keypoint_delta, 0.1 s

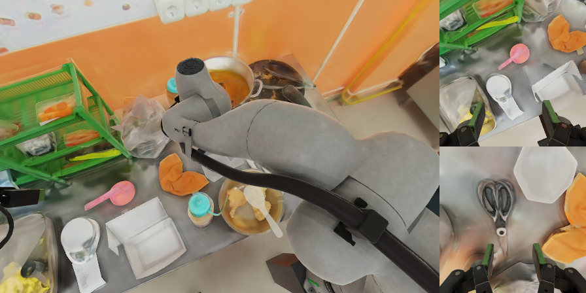R -80 759 399, -2 100 -2, -39 -3 -92, 58. L -402 453 101, -3 96 28, 100 4 -3, 79. Camera 878, 0 91 41, 100 0 0

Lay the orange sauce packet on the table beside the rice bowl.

R513452492506499508504503499 L491488539517501471510508498
